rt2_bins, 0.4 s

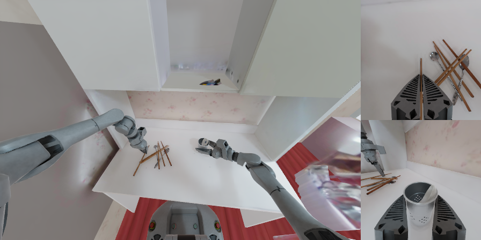R 547 -131 56, 63 68 -37, 73 -68 1, 101. L 507 299 21, 16 -5 -99, -21 -98 1, 5. Base. Camera 55 23 699, 78 1 -63, 0 -100 -1

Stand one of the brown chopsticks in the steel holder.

0 128 128 128 128 128 128 52 128 128 134 129 128 128 253 128 128 128
